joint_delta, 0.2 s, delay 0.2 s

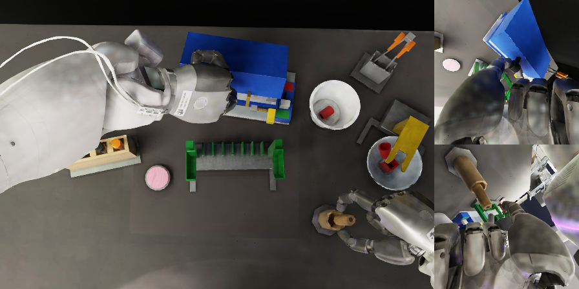R joints 68 -90 -17 117 -86 -17 18, 296 -208 132, -3 67 -74, -100 -3 1, 32, tips -54 -66 200, -50 -105 199, -29 -70 100, -9 -76 95, 9 -85 85. L joints 121 -18 -60 83 -132 -37 6, 516 31 188, 55 -14 -82, -8 -99 12, 18, tips -44 83 192, -42 109 192, -23 78 97, -4 79 90, 17 85 83. Camera 302 11 866, 16 1 -99, 4 -100 -1

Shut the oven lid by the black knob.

R500500500500500500500502t500500500i500501500l500500500 L501508478519496497471494t500499500i500500500m500500500r500500500
